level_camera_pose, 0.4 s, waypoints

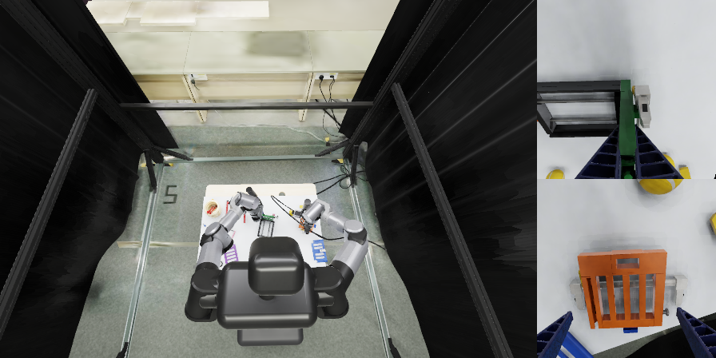R 270 1385 322, -1 100 0, 37 0 93, 103. L -30 1374 365, 25 97 -5, 18 1 98, 13. Camera 1440, 1 91 42, 100 -1 0
R568846331499600500537500593103 L493843341525597495518501598013

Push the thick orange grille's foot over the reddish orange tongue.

R568849330499600500537500593103 L493843341525597495518501598000
